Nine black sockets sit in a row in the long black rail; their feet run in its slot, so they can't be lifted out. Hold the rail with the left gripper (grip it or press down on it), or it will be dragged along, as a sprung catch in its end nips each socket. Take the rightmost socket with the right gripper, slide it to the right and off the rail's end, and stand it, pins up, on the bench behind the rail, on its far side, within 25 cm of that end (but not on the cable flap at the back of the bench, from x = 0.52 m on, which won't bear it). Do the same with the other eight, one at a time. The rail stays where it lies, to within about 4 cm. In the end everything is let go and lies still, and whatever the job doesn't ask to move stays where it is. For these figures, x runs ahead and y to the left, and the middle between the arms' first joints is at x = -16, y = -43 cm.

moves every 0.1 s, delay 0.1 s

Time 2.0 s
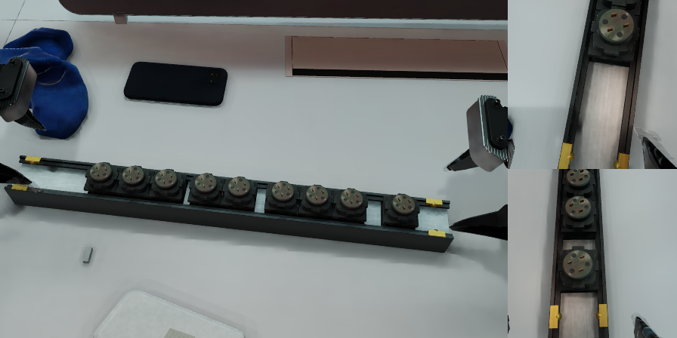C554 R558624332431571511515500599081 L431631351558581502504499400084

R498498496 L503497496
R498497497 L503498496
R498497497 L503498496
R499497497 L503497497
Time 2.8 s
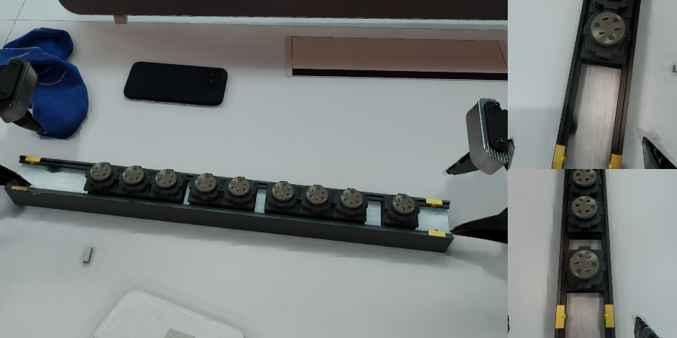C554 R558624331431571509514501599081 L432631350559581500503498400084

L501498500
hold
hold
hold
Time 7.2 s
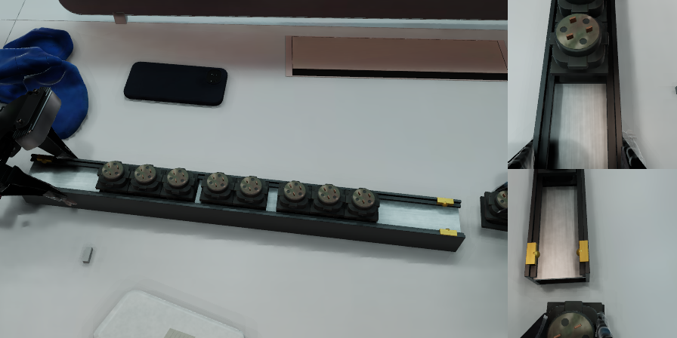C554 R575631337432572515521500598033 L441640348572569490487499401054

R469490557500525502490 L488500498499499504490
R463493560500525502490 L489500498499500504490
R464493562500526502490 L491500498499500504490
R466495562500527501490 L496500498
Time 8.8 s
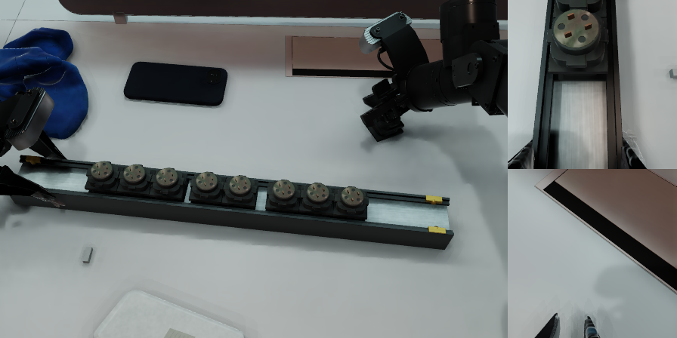C554 R544640386456573551578503563018 L437640348568572490488498401054

L502499501
R502483500501500500511 L502500501
R502468498501500500511 L502500501
R513465476503501500533 L502499501
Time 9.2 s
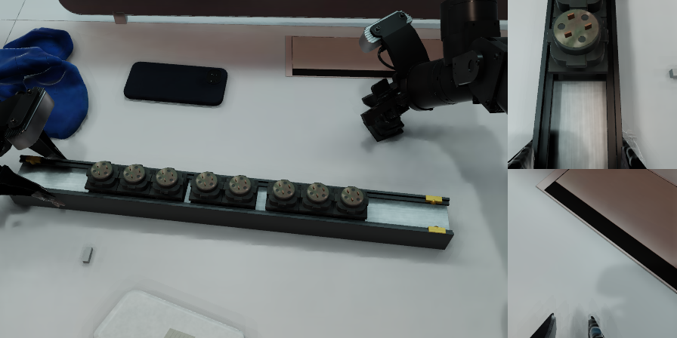C554 R544638385456574551578504563026 L437640348568572490488497401054

R524468454504501500528 L502499501
R524476461506501500525 L502499501
R517484475506500500512 L502499501
R505491489504499500505
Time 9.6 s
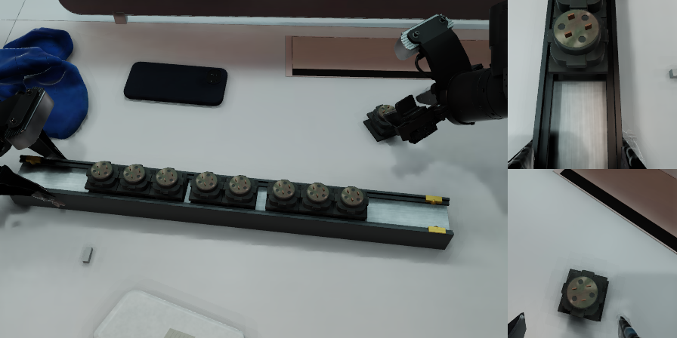C554 R553630371458574553580502560063 L437640348569572490488497401054

R499492497503498501500
R498492501503499501500
R499493501
R499493501
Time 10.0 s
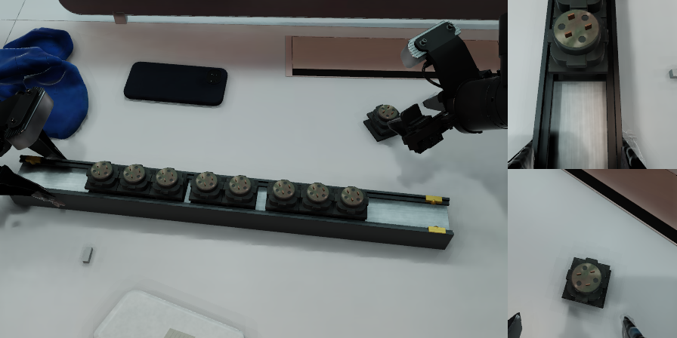C554 R553630369457573553579502561066 L437640348569572490488497401054

R499493501
R499494501
R500497500
hold
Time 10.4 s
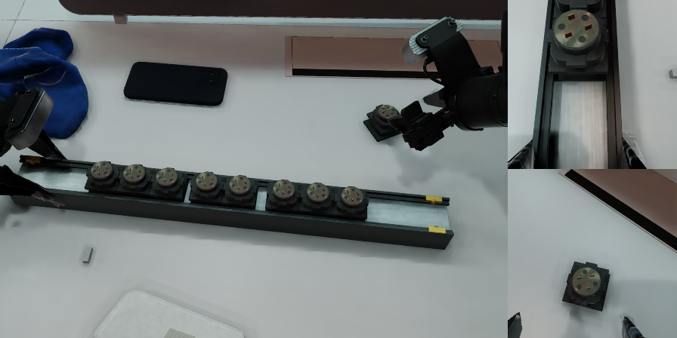C554 R553628369457572554579501561066 L437640348569572490488497401054

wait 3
R497506508500506500500
R494513516500511500500
R492524523500515499493
R492532525499516499493
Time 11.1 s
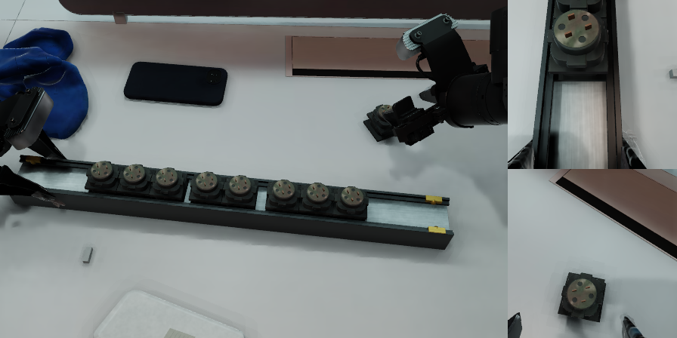C554 R551630372461571558583500556064 L437640348569572490488498401054

R495525521500512500494
R498517515500506500500
R500508509501503500500
R502504504
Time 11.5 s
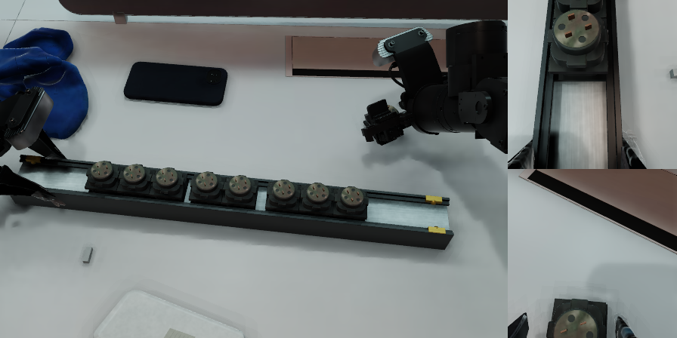C554 R548638378467572562588501547057 L437640348569572490488498401054

R503503502
R503504501
R502504501
R502504501
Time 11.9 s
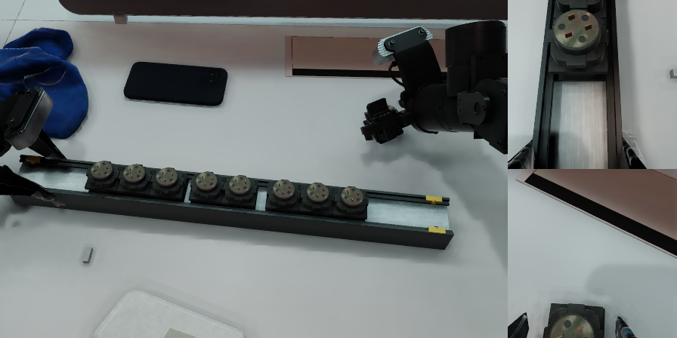C554 R548638379467571562589500546057 L437640348569572490488498401054

R502504501
R501503500
hold
hold
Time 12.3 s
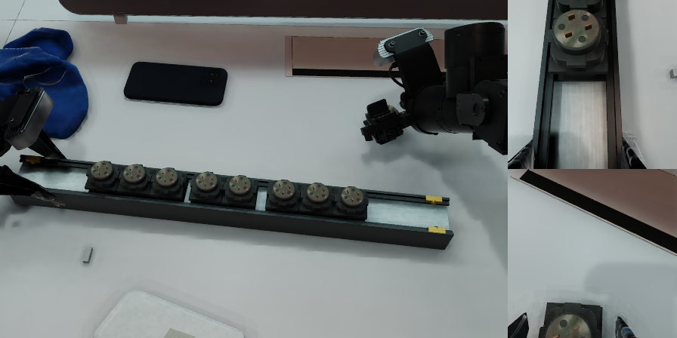C554 R549639379468571562589500545057 L437640348569572490488498401054

hold
R501500500499500500460 L501500501
R500500500500500500460 L502500501
R500500500500500500475 L502500501
R500500500500500500486 L502500501
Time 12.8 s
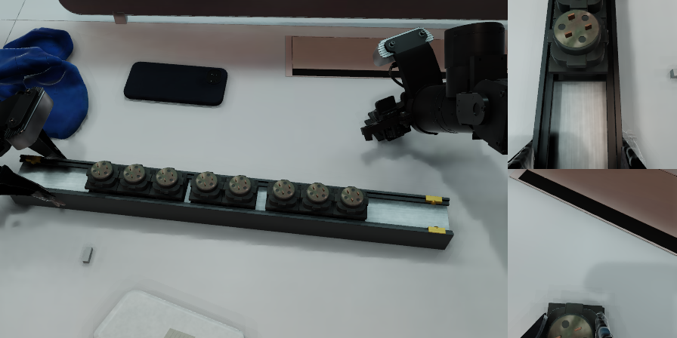C554 R549639379469571562589500545032 L437640348569572490488498401054

R500500500500500500486 L502500501
R500500500500500500486 L502500501
R498488505500496500490 L502500501
R496476510500493500490
R490485518500486500490
R487503523499481500490
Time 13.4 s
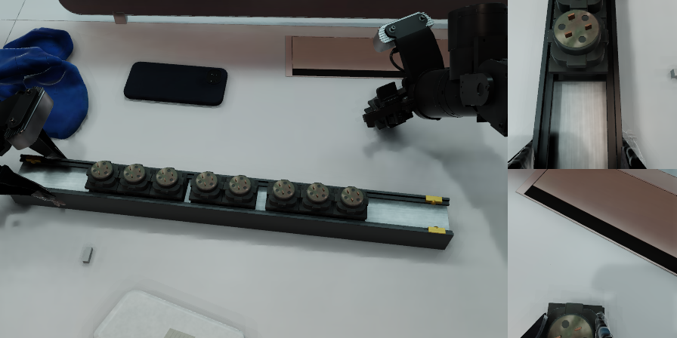C554 R548634383465571562587500549032 L437640348569572490487498401054

R490520510497485500490
R495522498497493500490
R497507499
R497500501
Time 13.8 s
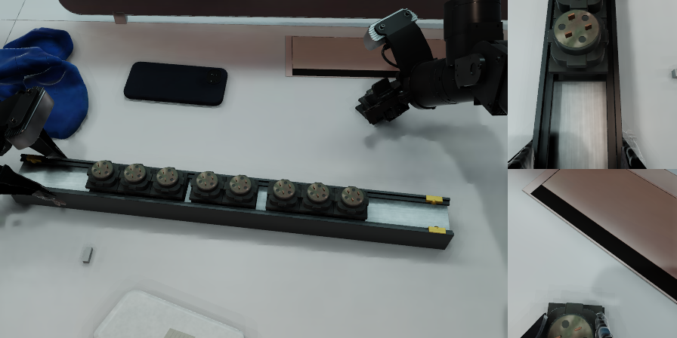C554 R546639387458572555580501560032 L438640348569572490487498401054

R497500499
R497500499
R497500499
R498500499
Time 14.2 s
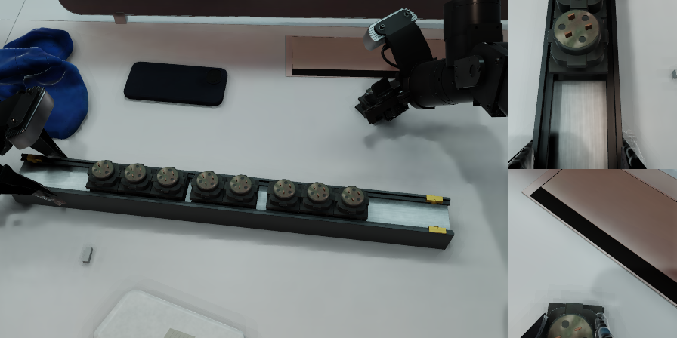C554 R546639388458572555580501560032 L438640348569572490487499401054

R498500499
R498500499
R498500499
hold
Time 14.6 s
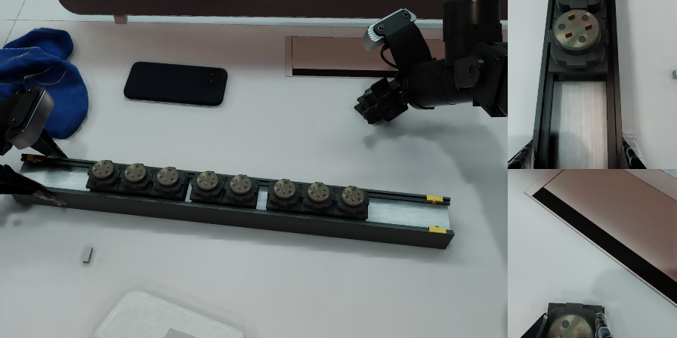C554 R546639387457572555579501561032 L438640348569572490487499401054

hold
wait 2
R500500500500500500518 L501500500
R500500500500500500518 L502500501
R500499500500500500512
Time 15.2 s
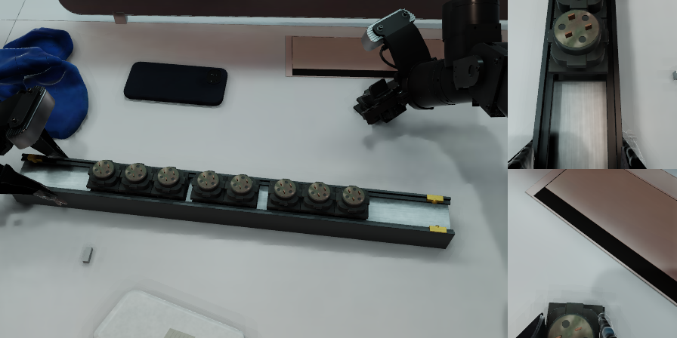C554 R545639387457572555579501561042 L438640348569572490488498401054

hold
R503487498
R504475496
R503464479501492500500
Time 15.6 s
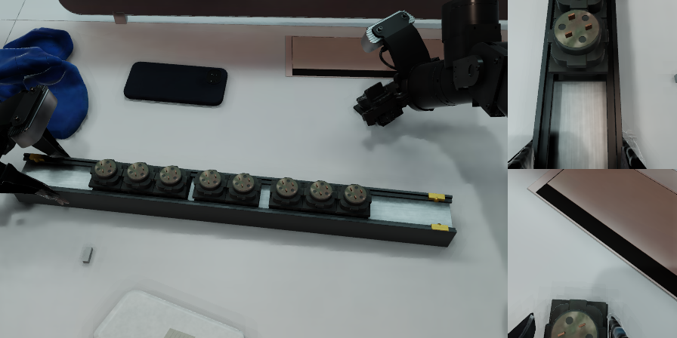C554 R545639386457573553579502561049 L438640349569572490488498401054

R501458463503485500500
R498475446502476500500
R494493437501470500500
R491503432500467500507
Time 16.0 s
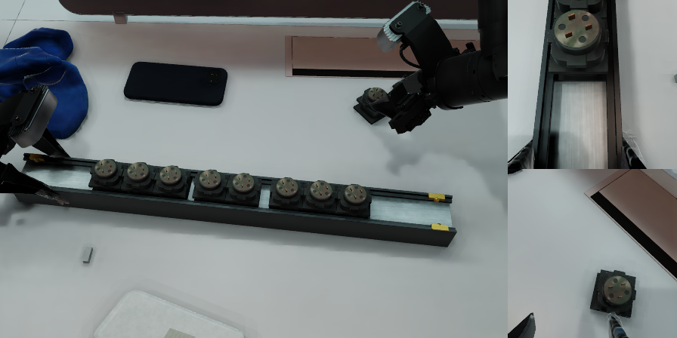C554 R545627371446572544564501577049 L438640349569572490488498401054

R490502431501467500507
R487500433502467501506
R485501435502468501500
R476507456501478501500
